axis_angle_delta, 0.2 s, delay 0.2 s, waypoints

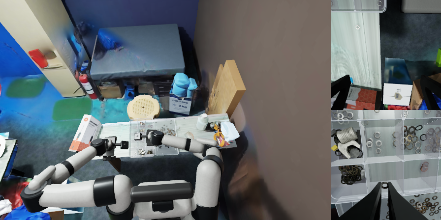R 393 70 77, 13 24 -96, 99 -5 12, 8. L 312 284 159, 2 0 -100, -100 0 -2, 89. Camera -87 -8 1194, 54 -3 -84, -8 -100 -1

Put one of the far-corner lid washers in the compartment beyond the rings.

right position: 0.5 0.4 -1.5; rotation: -0.25 -0.82 0.52 0.7; gripper: 0.2
left position: 0.0 0.0 0.0; rotation: -0.51 -0.85 0.14 0.3; gripper: 8.9
